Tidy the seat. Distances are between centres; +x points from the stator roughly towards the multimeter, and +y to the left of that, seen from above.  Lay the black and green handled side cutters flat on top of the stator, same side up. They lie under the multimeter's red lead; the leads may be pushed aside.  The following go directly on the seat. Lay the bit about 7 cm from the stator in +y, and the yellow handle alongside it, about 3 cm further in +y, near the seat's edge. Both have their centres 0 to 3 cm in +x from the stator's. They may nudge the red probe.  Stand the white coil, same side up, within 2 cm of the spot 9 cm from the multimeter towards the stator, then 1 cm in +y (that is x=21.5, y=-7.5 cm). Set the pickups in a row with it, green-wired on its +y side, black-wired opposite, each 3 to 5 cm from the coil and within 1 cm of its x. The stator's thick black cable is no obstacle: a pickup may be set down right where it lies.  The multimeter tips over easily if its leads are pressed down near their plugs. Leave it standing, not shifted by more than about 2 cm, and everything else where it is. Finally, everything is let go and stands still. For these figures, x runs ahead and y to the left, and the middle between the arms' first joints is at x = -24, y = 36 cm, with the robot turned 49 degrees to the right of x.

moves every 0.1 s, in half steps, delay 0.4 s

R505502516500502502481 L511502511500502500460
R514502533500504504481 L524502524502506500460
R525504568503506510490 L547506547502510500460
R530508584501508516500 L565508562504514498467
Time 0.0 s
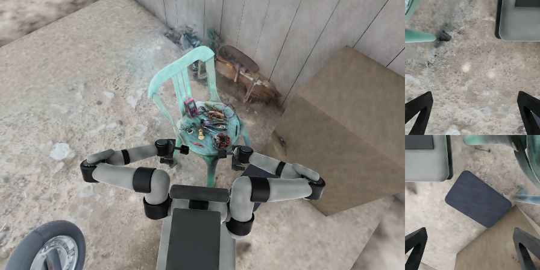C562 R550797366499600499507501600089e602709311 L459796374499600500495500400089e403709325

R538512608501510518500 L586510582506520498482e556534578
R538516616499510520500e489534541 L597510593506522498494e570534581
R537516622500510522500e482542549 L607510597506524498500
R535512620502510522500 L611512590504524496500
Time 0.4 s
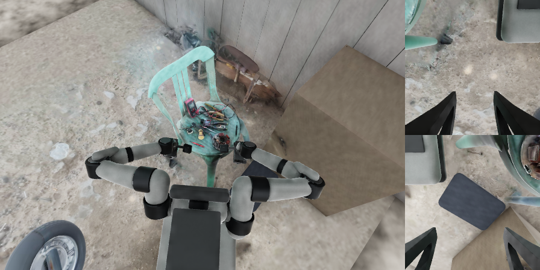C562 R553797376494600502509499600069e602711312 L464799379498600499491499400033e406713330

R528510610501510520500 L607510595504524496500
R523514593499508520500 L607512593504522498500
R515514573499504516500 L607514589504522498500
R516512561501504512500 L608514584504524496500
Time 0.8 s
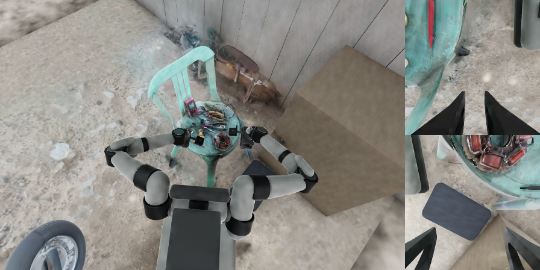C562 R563798404479598506518498598069e599719321 L483803399500600502476502403020e421721346

R509508541501504508500 L598514573502520496500
R506508528 L587512566502518498500
R503506512 L578516557502516498500
R502502504 L572520551502514498500
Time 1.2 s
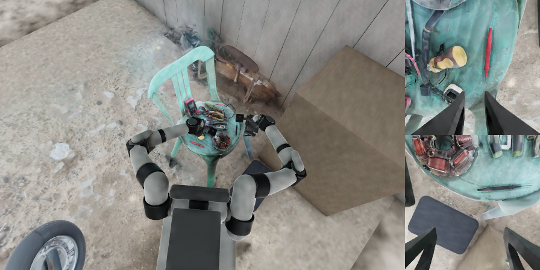C562 R567800419469595508522499598069e594726329 L499806416501600505463505407020e437727355

R504500500 L552534528500510498500
R506500500 L537544511500506498500
R506500500 L520538505
R504500500 L508526501
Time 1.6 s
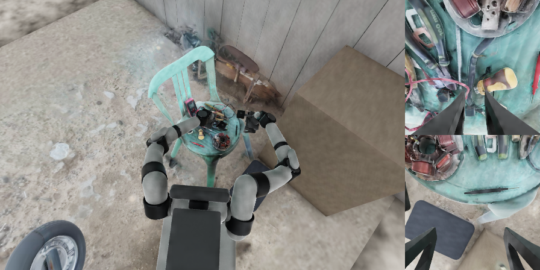C562 R568801424467594509523499597069e591729332 L514810430502600506453506412020e456732360

R506500500 L506508504
R504500500 L506498506
L504496506
R504500500 L504496506
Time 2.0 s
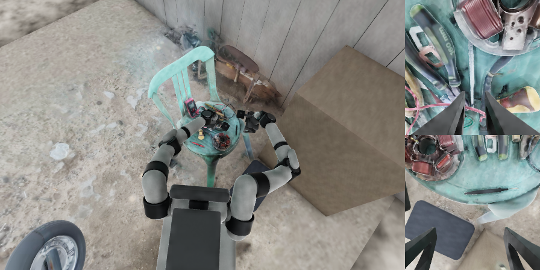C562 R568801424467594509523499597069e591729332 L519818432502600505450505413020e467735360

R504500500 L502496506
R504500500 L504496506
L504496506
L502496506
L502496504
L502496504
L502496504
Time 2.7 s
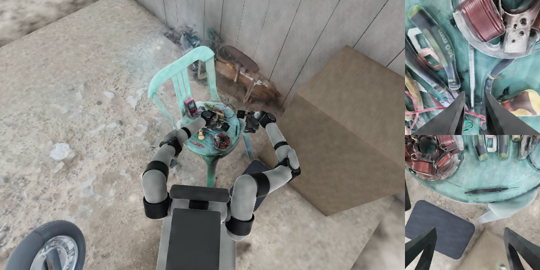C562 R568801424467594509523499597069e591729332 L519818432502600505450505413020e469735360

L504496506
L504496506
L504510506
L505526508
L506536504
L512532499
L512522501502504498500
L512516501
L508514501
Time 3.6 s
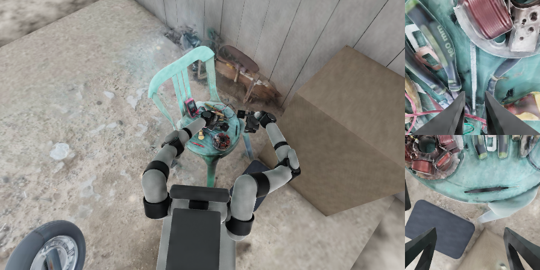C562 R568801424467594509523499597069e591729332 L518823433502600505451506413020e472736360

L506512502
L506510502
L506510502
L504510500
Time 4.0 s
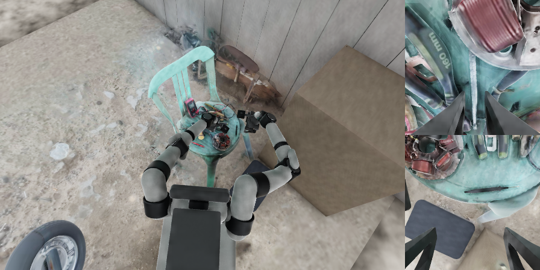C562 R568801424467594509523499597069e591729332 L519827433502600506450506414020e475738359

L504510500
L504508500
L504506500
L502506498
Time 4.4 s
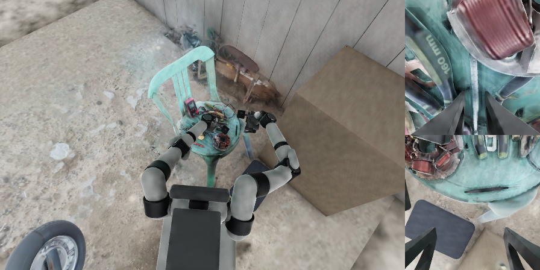C562 R568801424467594509523499597069e591729332 L519829433502600506450506414020e477740359

L502506498
L502504498
L502506498
L504504498
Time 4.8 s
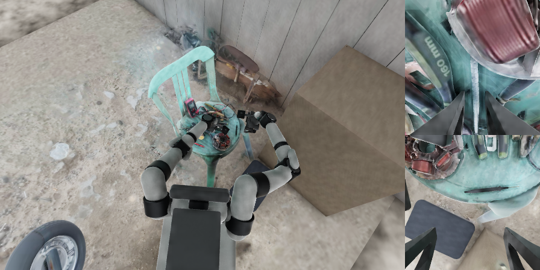C562 R568801424467594509523499597069e591729332 L520829434502600506449506414021e477741358

L504504498
L502504498
L504504500
L506504498
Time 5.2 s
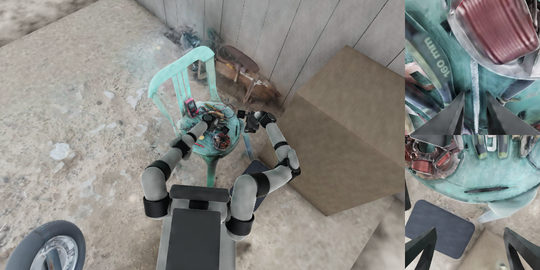C562 R568801424467594509523499597069e591729332 L520829434502600506449506414021e477741358

L502506498
L502504498
L502504498
L502504498
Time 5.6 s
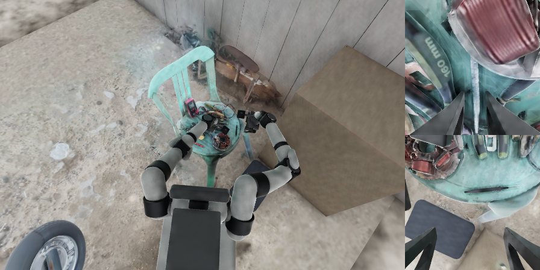C562 R568801424467594509523499597069e591729332 L520829434502600506449507414021e477741358

L502504498
L504504498
L506504498
L504504498
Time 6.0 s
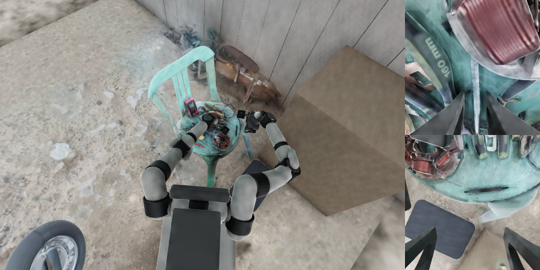C562 R568801424467594509523499597069e591729332 L520829434502600506449507414021e477741358

L502506498498498498495
L502504498498500498495
L500506496500500498494
L504506498502502498494
L504502502502500496494
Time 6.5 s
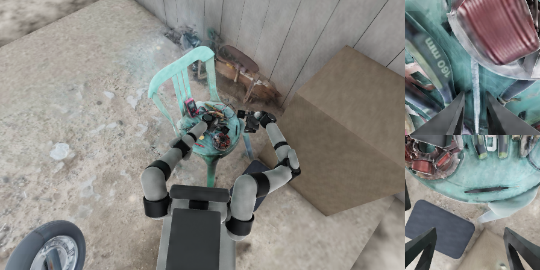C562 R568801424467594509523499597069e591729332 L520829434502600506450506414020e477741358

L504504500500498498495
L500500500500500500495
L500500500500500500495
L502498500500500498495
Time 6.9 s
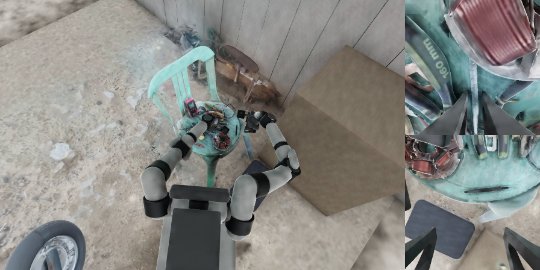C562 R568801424467594509523499597069e591729332 L520830433502600505449506414012e477741358

L504496502500500498495
L500496504502500498495
L498498504502498500495
L500498504502498498507
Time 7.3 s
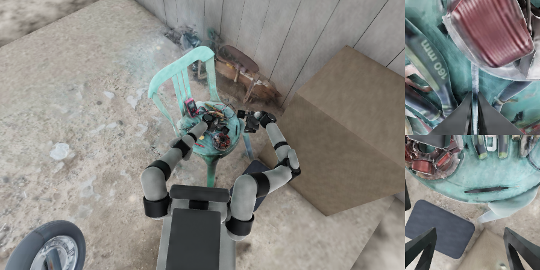C562 R568801424467594509523499597069e591729332 L520830433502600505448505414005e477741358

L498496506
L500496506
L498498504
L498496506
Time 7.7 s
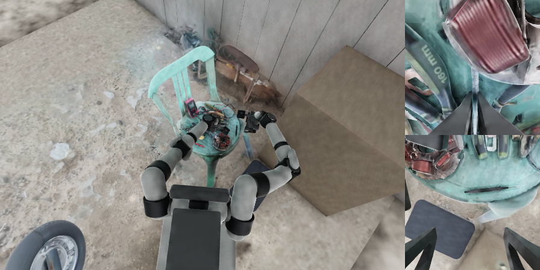C562 R568801424467594509523499597069e591729332 L520830432502600505448505415005e477741358

L498496506
L498496506
L498498504
L498498504
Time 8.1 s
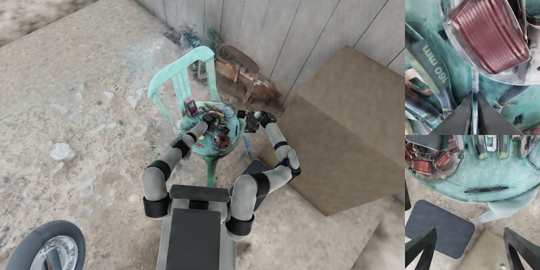C562 R568801424467594509523499597069e591729332 L521830432502600505448505415005e477741358

L496496506
L495496508500494500500
L491494509500490500500
L490490507500490498500
L494486504499492492500
L493474509501492484500
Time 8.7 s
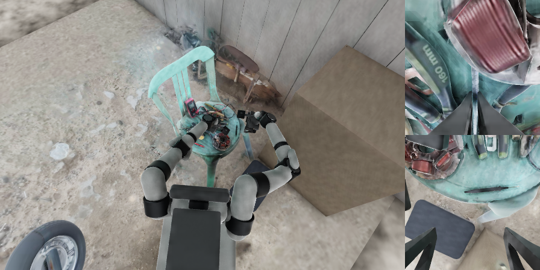C562 R568801424467594509523499597069e591729332 L520829433503600505449506414005e477740358

L485466513502492478500
L485464517502494472500
L491464517502496468500
L493474509500498472500e436518497
